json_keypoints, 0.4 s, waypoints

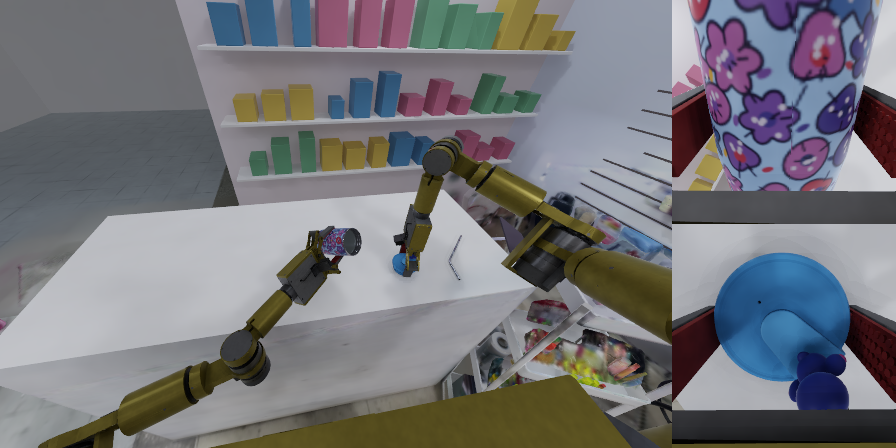R 482 -309 1027, -1 0 -100, 97 -24 -1, 77. L 519 -96 1129, 75 -67 1, -34 -39 -86, 74. Base. Head -10 42. Camera 60 -10 1590, 75 -13 -65, -16 -99 2
{"right": {"points": [483.0, -308.1, 1147.2, 434.8, -296.9, 1027.5, 529.2, -320.2, 1026.8]}, "left": {"points": [429.4, -16.2, 1128.4, 502.9, -114.4, 1088.7, 535.0, -77.8, 1169.5]}, "base": [0.0, 0.0, 0.000], "head": [-0.173, 0.730]}

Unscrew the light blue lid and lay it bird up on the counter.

{"right": {"points": [482.8, -307.7, 1145.9, 454.4, -301.7, 1026.1, 509.0, -315.1, 1025.7]}, "left": {"points": [421.2, 36.8, 1134.0, 510.7, -43.9, 1109.1, 506.6, -46.9, 1162.9]}, "base": [0.0, 0.1, 0.000], "head": [-0.172, 0.728]}
